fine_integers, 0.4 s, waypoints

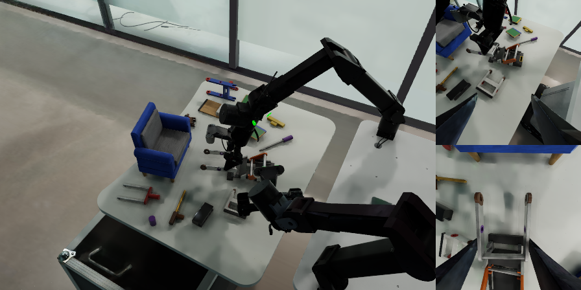R 418 37 49, 26 28 -92, 37 -91 -17, 85. L 237 166 131, 43 -63 -65, -83 -56 0, 93. Camera 58 757 1024, 32 -58 -75, -88 -48 0
41847,3656,4873,-28280,-5092,-4548,8466,23663,16595,13095,22461,-11854,10420,9310

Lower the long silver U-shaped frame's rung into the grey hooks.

41510,4232,4236,-28365,-5051,-4309,4298,23708,16602,13115,22326,-11980,10352,9380
